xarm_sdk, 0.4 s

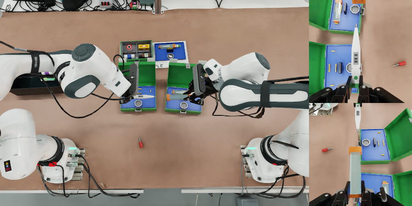R 224 -115 243, 0 57 -82, 100 1 0, 23. L 226 142 247, 0 -27 -96, -100 0 0, 16. Camera -99 25 1034, 35 1 -94, 0 -100 -1
right.set_servo_cartesian([223.8, -115.1, 242.7, -179.9, -35.0, 90.2])
right.set_gripper_position(216)
left.set_servo_cartesian([226.4, 142.5, 247.4, 180.0, -15.9, -90.0])
left.set_gripper_position(154)

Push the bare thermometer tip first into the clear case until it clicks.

right.set_servo_cartesian([226.9, -99.0, 241.4, -180.3, -35.1, 89.1])
right.set_gripper_position(4)
left.set_servo_cartesian([224.6, 142.1, 248.0, 179.9, -15.9, -90.0])
left.set_gripper_position(0)
